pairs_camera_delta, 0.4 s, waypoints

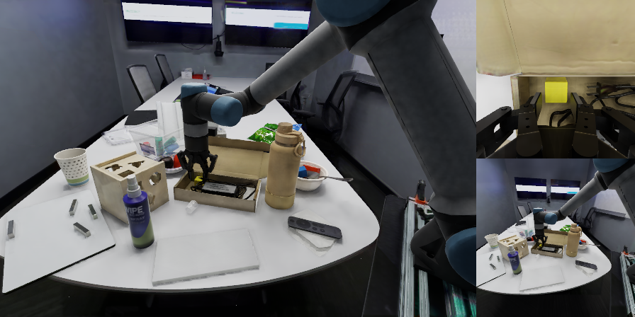R -136 61 786, -3 90 43, 98 12 -18, 38. Camera 446, 3 -90 -43

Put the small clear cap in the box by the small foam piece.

position x=+1 y=-50 z=-43 rotation rx=-0.2 ry=+3.0 rz=+1.2 grip=-1
